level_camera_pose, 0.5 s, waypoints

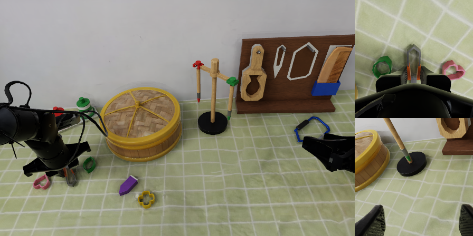R 246 385 312, -51 38 78, 85 35 38, 58. L -315 524 368, -12 97 22, -88 -1 -47, 21. Camera 539, -5 70 71, 100 7 0
R562596328449538578585535538058 L421631342488597522412499453021

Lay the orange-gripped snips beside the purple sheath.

R562596328449538578585535539058 L443610324488597522412499453012
